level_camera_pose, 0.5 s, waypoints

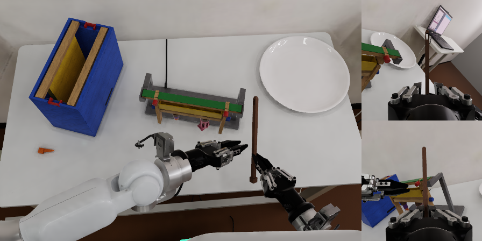R 199 881 286, -48 21 85, 85 35 39, 10. L 154 837 303, 85 35 39, 52 -63 -58, 28. Camera 1081, 0 91 40, 100 0 0
R550720322452521585585535539010 L538709326585535539552437442028

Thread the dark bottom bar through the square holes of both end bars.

R549720322452520585585535539000 L541710327585536539553437443027
